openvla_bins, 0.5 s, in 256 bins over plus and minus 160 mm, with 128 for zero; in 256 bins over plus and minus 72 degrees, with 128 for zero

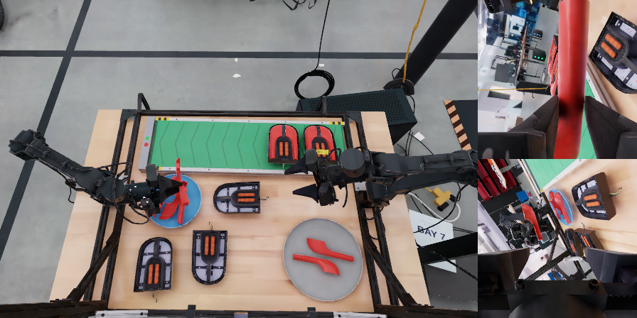R 157 68 849, -91 19 37, 38 74 55, 79. L -185 84 889, 95 -11 30, -15 67 73, 19. Camera 1034, 0 -41 -91

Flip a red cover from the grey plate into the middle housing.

153 131 142 154 129 115 254 128 128 128 128 128 128 47
